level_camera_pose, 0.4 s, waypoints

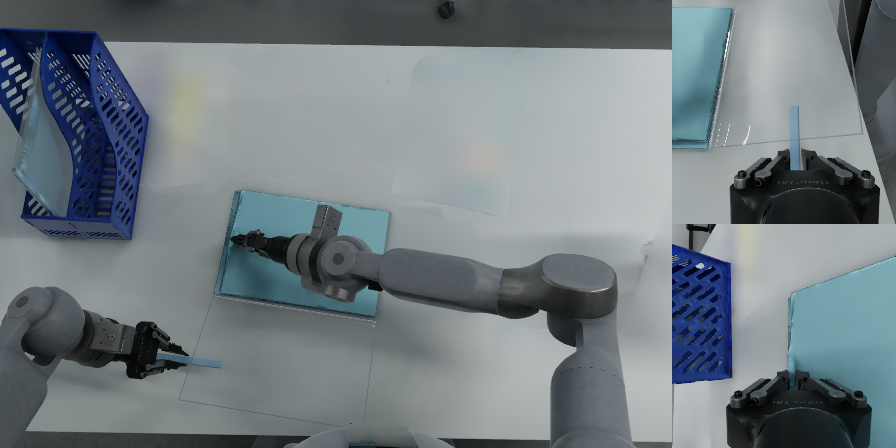R -191 1230 349, -70 63 32, 64 76 -10, 9. L -266 1184 118, 48 88 -6, -13 0 -99, 15. Camera 1249, 0 96 30, 100 0 0
R452807337430563532564576490009 L433796279548588494487500401015

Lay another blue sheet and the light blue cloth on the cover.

R452806337429563532564577491024 L433796279548588494487500401000
